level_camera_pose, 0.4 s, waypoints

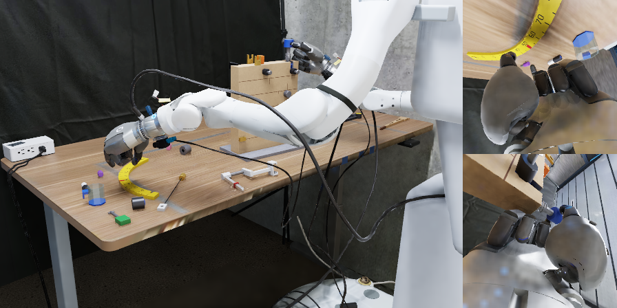R 188 151 1575, -82 -15 -56, 55 7 -83, 28, tips -80 -145 223, -78 -182 224, -38 -138 130, -17 -140 127, 0 -149 119. L -295 438 1211, -9 94 33, -97 0 -26, 44, tips -59 144 220, -59 198 221, -22 149 125, -2 151 121, 15 158 110. Camera 496, 0 32 95, 100 0 0
R547538644418485444555507417028t500500500i500500500m500500500r500500500l500500500 L426609553491594533403500474044t500500500i500500500m500500500r500500500l500500500

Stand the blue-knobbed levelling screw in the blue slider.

R547540643419486444556506417000i500499500 L426609553491594533403500474047
